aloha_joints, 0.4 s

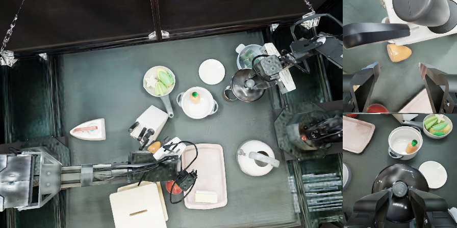R joints -72 -18 48 40 65 -105, 175 -278 136, -16 55 -82, 96 26 -1, 26. L joints -6 26 -1 9 75 41, -3 50 64, 16 15 -98, 64 -77 -1, 61. Camera 12 0 820, 14 -1 -99, -13 -99 -1
[-0.102, 0.459, -0.023, 0.153, 1.302, 0.711, 0.98, -1.260, -0.316, 0.832, 0.707, 1.127, -1.838, 0.41]

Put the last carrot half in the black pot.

[-0.084, 0.466, 0.009, 0.154, 1.279, 0.723, 1.00, -1.260, -0.316, 0.832, 0.707, 1.127, -1.838, 0.00]
